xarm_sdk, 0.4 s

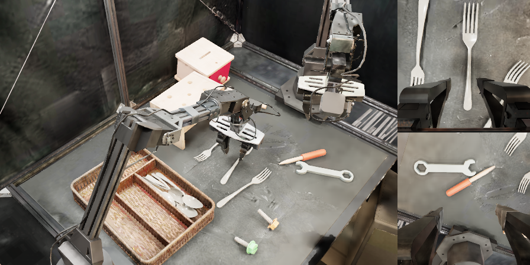R -168 -171 225, 1 -1 -100, 86 51 0, 59. L 14 -56 48, 4 -10 -99, -98 -20 -2, 36. Camera -464 611 917, 49 -53 -69, -74 -67 0
right.set_servo_cartesian([-167.9, -170.9, 224.7, 179.9, 0.5, 120.5])
right.set_gripper_position(838)
left.set_servo_cartesian([14.3, -56.4, 47.7, -179.0, -6.2, -78.4])
left.set_gripper_position(517)

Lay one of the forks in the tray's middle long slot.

right.set_servo_cartesian([-168.7, -170.8, 222.8, 179.9, 0.8, 120.6])
right.set_gripper_position(844)
left.set_servo_cartesian([7.1, -64.6, 62.2, -180.0, -7.1, -79.3])
left.set_gripper_position(511)
